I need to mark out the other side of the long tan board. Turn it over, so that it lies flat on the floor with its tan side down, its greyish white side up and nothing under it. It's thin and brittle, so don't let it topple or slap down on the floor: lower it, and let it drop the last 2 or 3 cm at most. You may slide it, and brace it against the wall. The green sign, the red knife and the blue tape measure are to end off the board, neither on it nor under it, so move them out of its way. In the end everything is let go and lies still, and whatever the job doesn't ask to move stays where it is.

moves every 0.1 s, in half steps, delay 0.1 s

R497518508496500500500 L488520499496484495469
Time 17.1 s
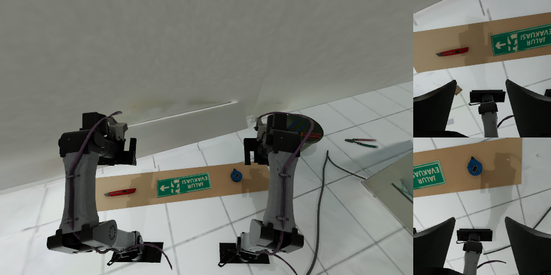C549 R553645340499589546600501500087 L417644340502589546600498499087

R495534513491500500500 L476542501492466493469
R493564526485502501500 L458568501488440486483
R488582535480502501500 L447578497488422484500
R488598539475504499500 L441584493487410482500
R488602539472504498500 L439584494487406482500
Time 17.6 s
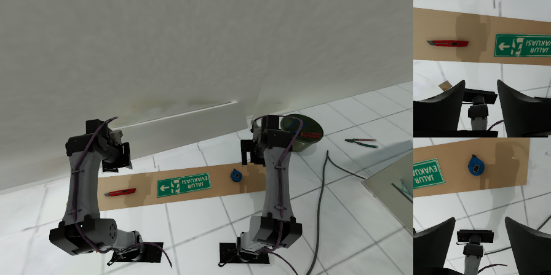C549 R551655345497592539600502501087 L411658340498593537596491526056

R488604539474506497500 L440586496487402482500
R488604539474506497500 L439590499484402481500
R488604539474506497500 L439596499481402480500
R488604539474506497500 L437598499480402481500
R488606539473504495500 L440598500480402481500
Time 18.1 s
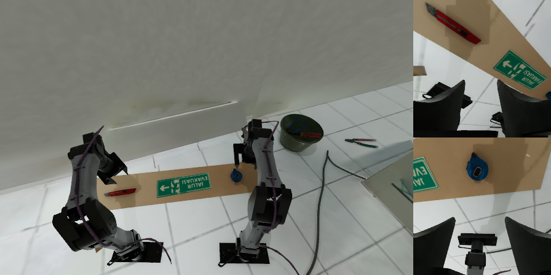C549 R548677354497598521600503499087 L399678339493597521563488576056

R488604539473504495500 L438598501480402483500
R488596539476504496500 L440598500480402483500
R491582545482504495500 L440596500481402485500
R492556544491504495500 L449580500483416488500
R493540539496504495500 L458564501487428491500
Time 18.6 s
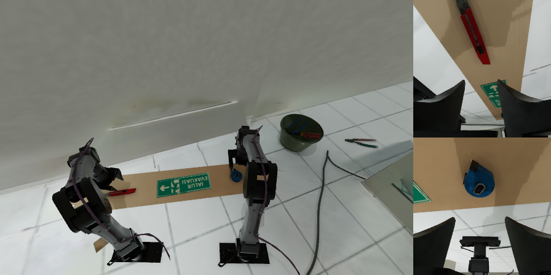C549 R546700360498600499600502497087 L389699339500600503509497600056

R496518529 L472536502492452497500
R498504523505502496500 L481516503496472500500
R500494518507500496500 L487506502499484503500
R500494518507500496500 L487504502499490503500
R499494516505500496500 L489504501499492503500
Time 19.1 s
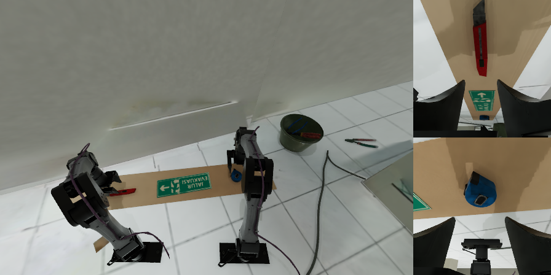C549 R545704362498600496600502496087 L386704339503600499487502599056

R500494513505500496500 L489504501499492503500
R499496512 L489504501499494503500
R500500504 L491502500
R500500504 L495500498
L496498500
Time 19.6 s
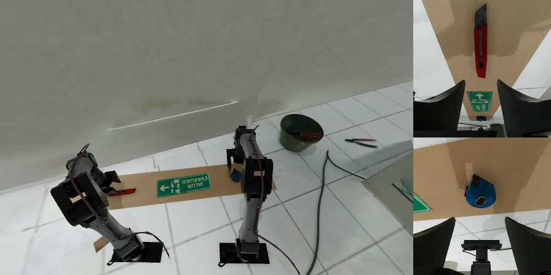C549 R545703364500600498600500496087 L385705339503600498483502599056

hold
hold
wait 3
R500518500 L501518502
R502538499 L502536504
R500556491 L509554496
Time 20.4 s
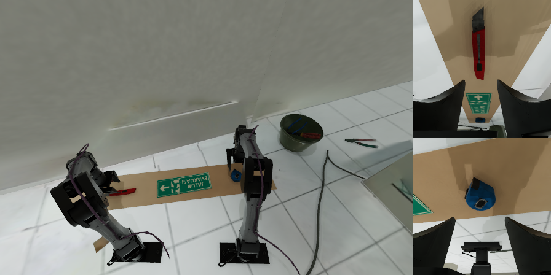C549 R545704366500600501600500496087 L383706340500600500483500599056

R499570476491500500500 L517566489493502495500
R500566473489500501500 L517560489493502495500
R501556475489500501500 L517552489496502495500
R500544478492500502500 L515542490
R500538478492500502500 L515534490
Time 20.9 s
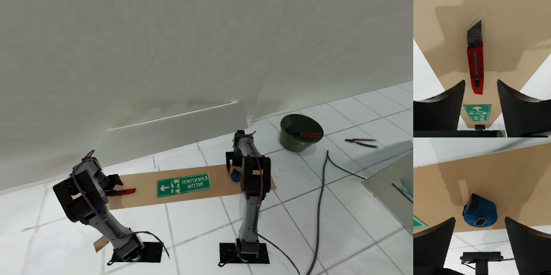C549 R545714366500600502600500496087 L383716340500600500483500599056

R500528478492500502500 L516524492496502495500
R501520479492500502500 L516514492496502495500
R501514479494500501500 L514510493
R501514479494500501500 L514508493
R501512479494500501500 L514508493
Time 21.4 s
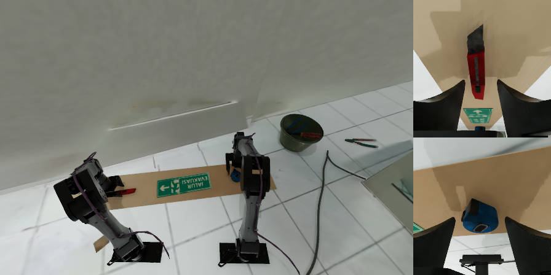C549 R545717366500600501600500496087 L384719340501600500483500599056

R501510479494500501500 L514508493
R501508484 L511508495
R500504491 L507504496
L504502500
hold
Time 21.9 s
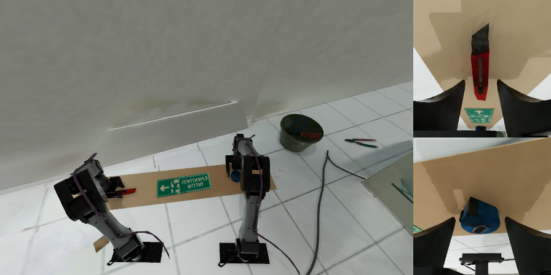C549 R545719363500600498600500496087 L384720339502600499483502598056

hold
hold
hold
R501496502
R501496502
R501496502
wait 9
R498498501500500500460 L500500500500500500460
R499498503500500500460 L500500500500500500460
R501498502500500500460 L500500500500500500462
R501498502500500500460 L500500500500500500476
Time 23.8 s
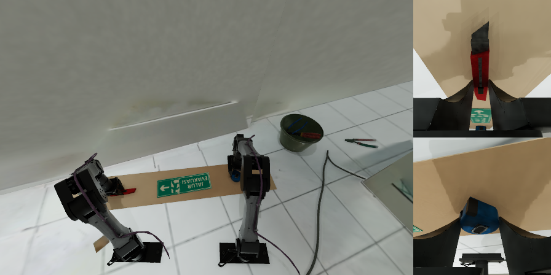C549 R545719363500600498600500496063 L385720339502600499483502599025

R499498503500500500460 L500500500500500500476
R499498503502500499460 L500500500500500500476
R500498504
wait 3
R501476502 L500472500
R501456502 L500446500
R504432500 L480420486504498503490
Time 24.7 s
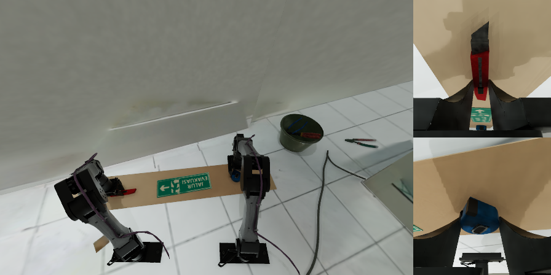C549 R545718363500600497600500496064 L386719337505600496483505598025

R508418498507504501490 L453400481512496510490
R531426472509516500490 L425416443515496513490
R554440447511528499490 L402442408513494514490
R577466416504538500490 L396468379509498509490
R583490397500544500490 L409482364503502505490
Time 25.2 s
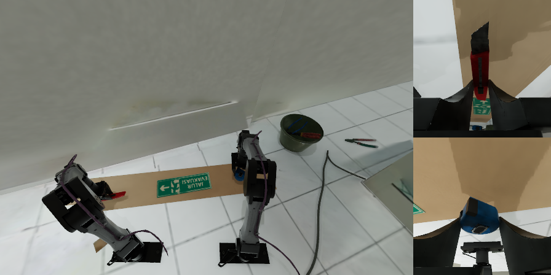C549 R550706357500600499599500489064 L376708326504600498475503597025

R580504394498544501490 L416488361502504504490
R574504392498544501490 L416486361503506505490
R574502397500542500490 L414486362503506505490
R574502397502542499490 L409486364501508506490
R572508400500540500490 L401488366501508506490
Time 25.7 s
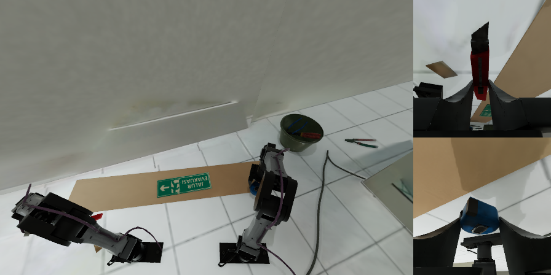C549 R568705336500600498591500459064 L359708297505600500466502594025

R570514401500538500490 L402490363501508506490
R547538428500524500490 L413506376501508506490
R525558450498512501490 L421522389499508507490
R504566471 L451544431498510505490
R494566478495498504490 L469560464498510505490
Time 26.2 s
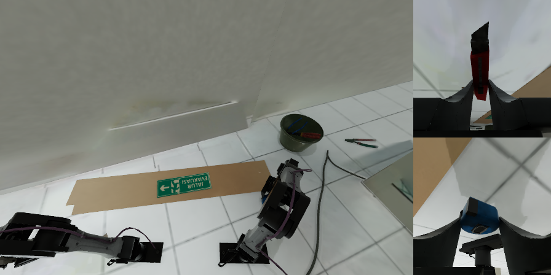C549 R580710323501600502580500440064 L343712273505600501464501593025

R492558479494500505490 L483548484498508505490
R490550476490500507490 L501538488
R489536478490500507490 L505522491
R493526481494500505490 L502510490
R494522483494500505490 L500504491
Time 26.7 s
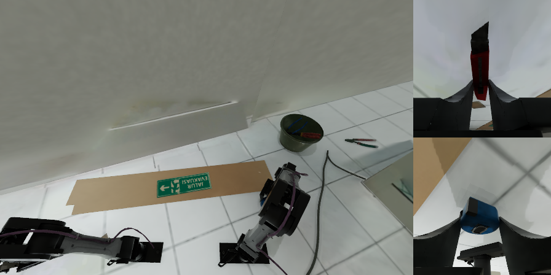C549 R580716322501600502580500440064 L340720271503600501466500594025

R493520481494500505490 L500502491
R493520481494500505490 L500502491
R493520481494500505490 L500502491
R493516486494500505490 L500500491
R496510491 L500500491
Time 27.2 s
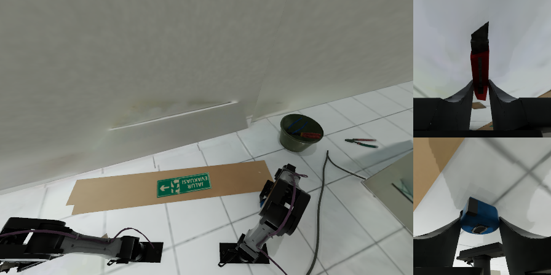C549 R580718321500600500580500440064 L340721271503600501467500594025

R498504496 L498500492
L499500494
L499500494
hold
hold
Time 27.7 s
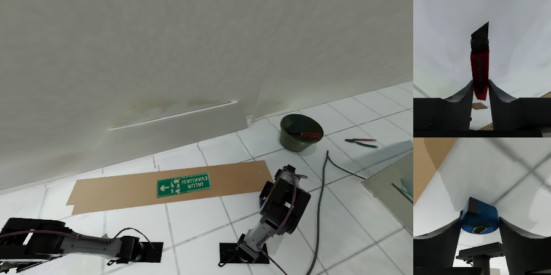C549 R579719320499600499580500440064 L340721270503600501467500595025

hold
hold
hold
hold
R498500501500500500525 L499500503502500499526
R498500501500500500525 L499500503502500499526
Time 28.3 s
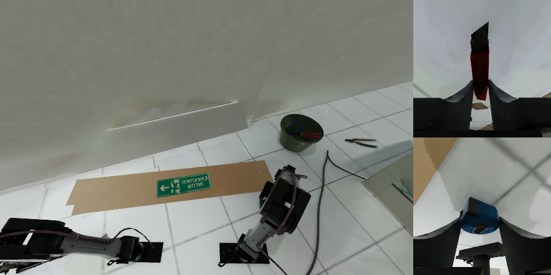C549 R579719320499600499580500440064 L340721270503600500467501594026

R500500500500500500521 L499500503500500500522
hold
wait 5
R500472500 L501474502
R500442500 L499450503
R488410512505496496500 L496418506502502504500
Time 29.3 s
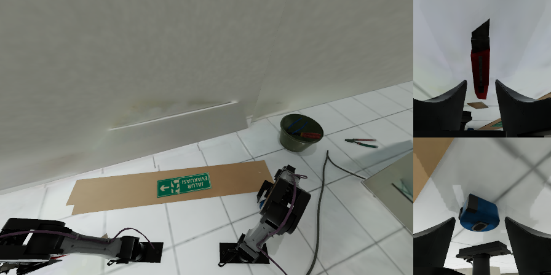C549 R578718318497600496580500440087 L341720270505600500467502594050

R486386536513492491500 L483392511502506513500
R443408552517478489500 L507404546502526517500
R398446565517466489500 L527424578503544521500
R363474562513460494500 L557452608503560514500
R353486550508464498500 L576476614504564507500
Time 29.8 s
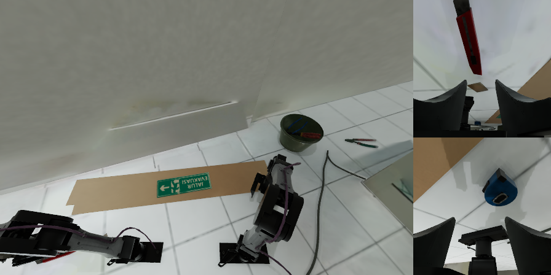C549 R566705324499600498589500454087 L346707277504600500480501598050

R351490542508466498500 L579488611504564507500
R349490543508468498500 L578488609506564508500
R349490547509468500500 L579486611506564508500
R351490555509468500500 L577486612506564508500
R350492562509468500500 L579488611506564508500
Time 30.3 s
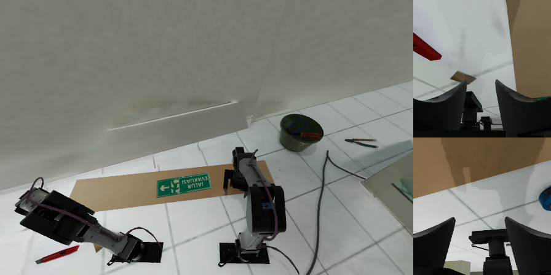C549 R535705331500600498599500485087 L362706301502600499526500597050

R347492561509466500500 L578490609508562507500
R347492559510466502500 L580490608508562507500
R347490555509464500500 L580490608507562505500
R347490552509464500500 L580490610507562505500
R347492551509462500500 L575490612507562505500
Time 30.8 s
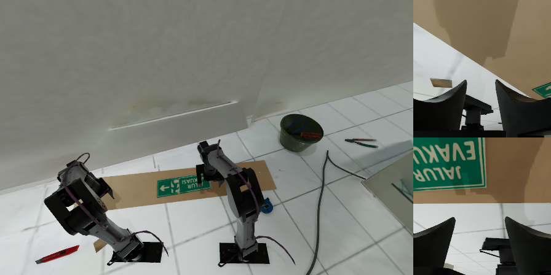C549 R503705343499600502599501514087 L380707324500600500566500575050

R347494551509462500500 L566496617507560505500
R347494551509460500500 L563502614507558505500
R366512545509462500500 L542526582506542504500
R388530539509466500500 L521544552506526504500
R435550523506478499500 L505550524505512502500
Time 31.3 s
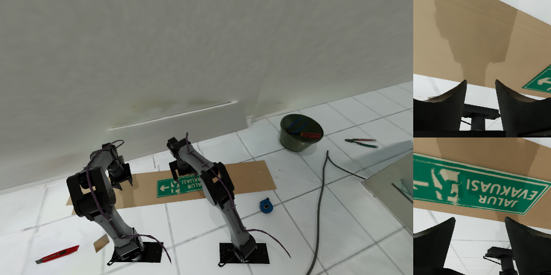C549 R473707352497600503592501539087 L394710344499600503590500544050

R469562513506488499500 L502552504
R487548506505494497500 L505542493
R498538496502494495500 L505532493
R498532496500496496500 L505522496
R498532496502496495500 L503520496
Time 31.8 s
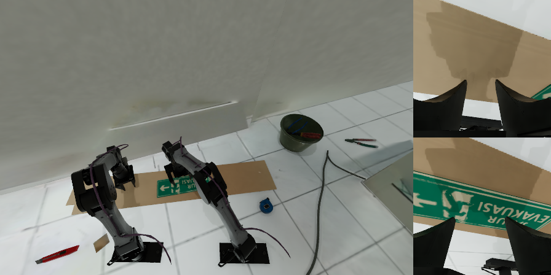C549 R467716354496600504590502544087 L394718347498600505591500542050

R498532496 L505522496
R498532496500496496500 L505522496
R498524496500496496500 L504516494
R498516496 L504510494
R498512496 L504510494
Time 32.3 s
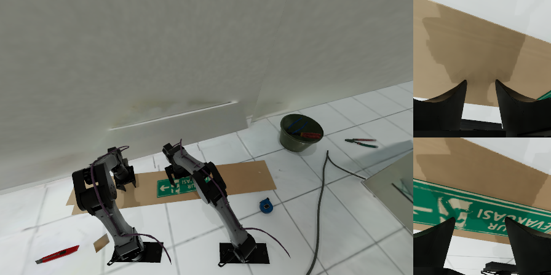C549 R467720354496600504590502544087 L394721347498600505591500542050

R496510497 L505510496
R496510497 L505510496
R496508497 L505510496
R498508496 L504510494
R496508497 L504510494
R498508496 L505510496
R499506498 L505510496
R499506498 L505510496
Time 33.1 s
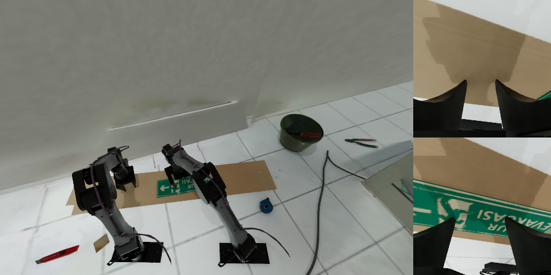C549 R467721354498600505589500546087 L394721347498600505591500542050

R499506498 L504510494
R499506498 L504510494
R499506498 L505512496
R499506498 L505510496
R499504498 L505510496
R505512488496500497500 L504510494
R510520480494500496500 L504510494
R519522462491500495500 L505510496
R529524446490500494500 L505510496
R539524430488500493500 L504510494
R546524413484500490500 L504510494
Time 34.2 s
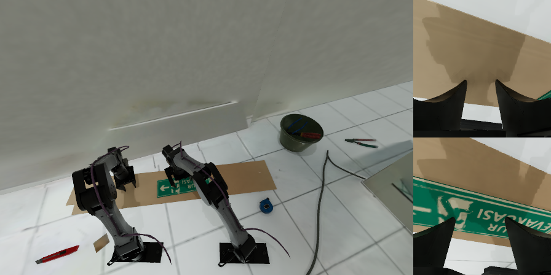C549 R468721353496599509589500547087 L394721347498600505591500542050

R550524407484502490500 L504510494
R551522404484502490500 L504510494
R500500500500500500500 L504510494
R500500500 L504510494
R493502512 L504510494
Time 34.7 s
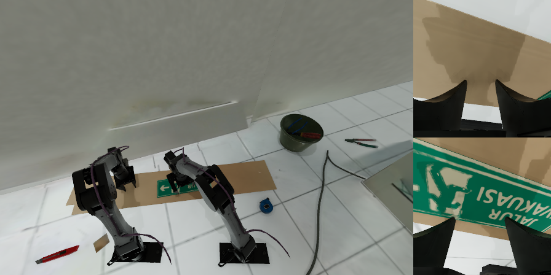C549 R472721345496600509587499549087 L394721347498600505591500542050

R495500509 L504510494
R495498509 L504510494
R495498509 L504510494
R492474520506504504460 L504510494
R488450530510508506460 L504510494
R470444561519512511460 L504510494
